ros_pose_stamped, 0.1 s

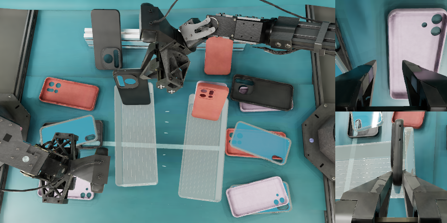R 117 44 163, -19 70 -68, 98 9 -18, 9. L -101 221 54, 1 1 -100, -100 4 -1, 28. Camera -158 -31 790, 28 3 -96, 4 -100 -2
right_pose: {position: {x: 0.1174, y: 0.0444, z: 0.1629}, orientation: {x: -0.643, y: -0.655, z: -0.200, w: 0.343}}
right_gripper: {position: 0.0087}
left_pose: {position: {x: -0.1005, y: 0.2209, z: 0.0535}, orientation: {x: -0.692, y: 0.722, z: 0.003, w: 0.007}}
left_gripper: {position: 0.0280}

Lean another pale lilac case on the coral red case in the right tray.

right_pose: {position: {x: 0.1174, y: 0.0444, z: 0.1629}, orientation: {x: -0.643, y: -0.654, z: -0.200, w: 0.343}}
right_gripper: {position: 0.0000}
left_pose: {position: {x: -0.1007, y: 0.2226, z: 0.0463}, orientation: {x: -0.692, y: 0.722, z: 0.004, w: 0.007}}
left_gripper: {position: 0.0292}
